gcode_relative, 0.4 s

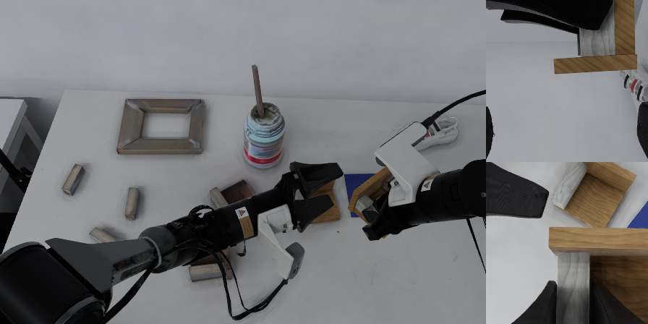R 309 -146 180, 32 33 -89, 66 -75 -4, 17. L 339 -71 193, 43 -90 1, 0 -1 -100, 84. Camera -5 38 762, 56 3 -83, 6 -100 0

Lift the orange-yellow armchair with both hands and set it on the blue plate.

T1 G91 G1 X-0.1 Y0.5 Z0.0 A-0.4 B0.0 C0.2 S13.0
T2 G91 G1 X-3.2 Y-2.7 Z-3.1 A-0.1 B-0.3 C-0.6 S83.5
